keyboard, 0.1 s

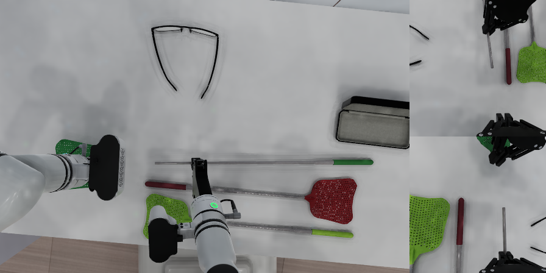R -38 798 -99, -17 88 45, 7 -45 89, 4. L -215 780 -106, 16 98 -10, -6 -9 -99, 8. Camera 860, -2 100 -5, 100 2 0

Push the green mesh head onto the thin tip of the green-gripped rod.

R> x4 L> d16 r1 w3 q2 j1 x8
